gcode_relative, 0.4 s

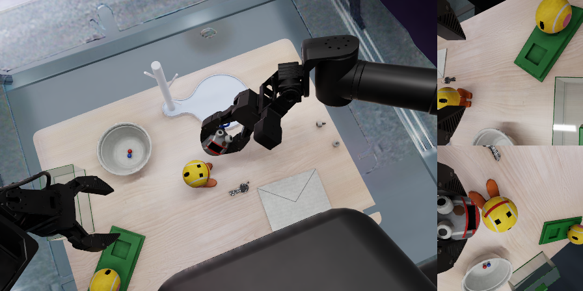R 347 -62 105, -6 66 -75, 65 60 47, 57. L 263 201 181, -19 -46 -87, 98 -13 -15, 92. Camera 146 8 904, 23 -10 -97, -38 -92 0

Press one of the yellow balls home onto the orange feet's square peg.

T1 G91 G1 X-13.7 Y-20.2 Z-14.3 A-0.9 B13.6 C-9.0 S40.0
